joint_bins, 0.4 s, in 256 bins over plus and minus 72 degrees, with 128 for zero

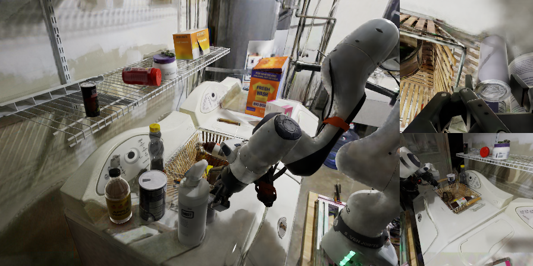R joints -104 30 121 -157 -76 146 63, 429 155 82, 47 -1 -88, -25 96 -14, 50. Camera 270 648 634, 34 -78 -52, -91 -42 5

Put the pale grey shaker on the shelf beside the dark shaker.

128 128 128 128 128 128 128 20
